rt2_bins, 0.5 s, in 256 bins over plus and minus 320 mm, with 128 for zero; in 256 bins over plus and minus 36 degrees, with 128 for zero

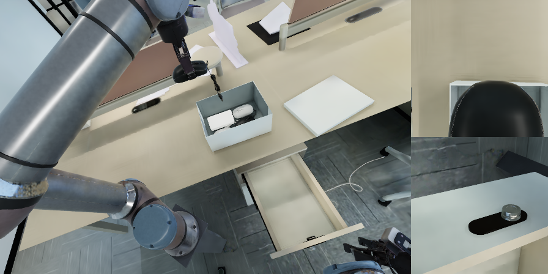R 255 -233 232, 3 66 -75, -62 60 50, 69. L 434 363 661, 1 0 -100, 72 70 0, 61. Camera 88 -1 1012, 35 45 -82, 49 -84 -25

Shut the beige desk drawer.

0 128 128 128 128 128 128 53 128 128 128 128 128 128 195
